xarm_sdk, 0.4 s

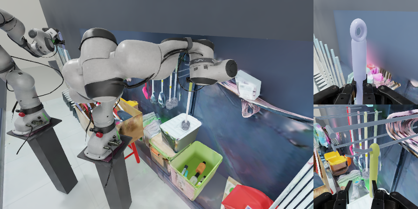R 336 -743 1101, 75 47 -46, 53 -85 -1, 38. L 591 544 1245, 90 31 -30, 32 -95 0, 12. Camera -527 -805 1408, 82 28 -50, 32 -95 0
right.set_servo_cartesian([335.7, -743.0, 1100.8, -178.3, -62.7, 30.3])
right.set_gripper_position(367)
left.set_servo_cartesian([591.5, 544.3, 1245.4, 179.7, -72.3, 19.2])
left.set_gripper_position(117)

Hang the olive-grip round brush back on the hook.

right.set_servo_cartesian([345.5, -760.8, 1102.9, -180.0, -61.5, 31.1])
right.set_gripper_position(370)
left.set_servo_cartesian([591.5, 544.3, 1245.4, 179.7, -72.3, 19.1])
left.set_gripper_position(5)
